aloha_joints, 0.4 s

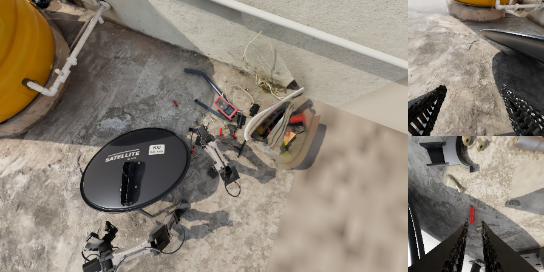R joints -19 72 45 -54 -19 45, 226 -248 77, 24 25 -94, -85 -41 -33, 26. L joints 63 91 94 -61 50 47, 278 497 297, 83 -4 -55, -2 -100 4, 94. Camera 95 -166 1301, 12 -12 -99, -74 -68 0
[1.106, 1.590, 1.643, -1.056, 0.866, 0.822, 1.00, -0.326, 1.258, 0.789, -0.948, -0.326, 0.788, 0.27]

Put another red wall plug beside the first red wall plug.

[1.106, 1.590, 1.643, -1.056, 0.866, 0.822, 1.00, -0.259, 1.285, 0.722, -0.858, -0.355, 0.895, 0.28]
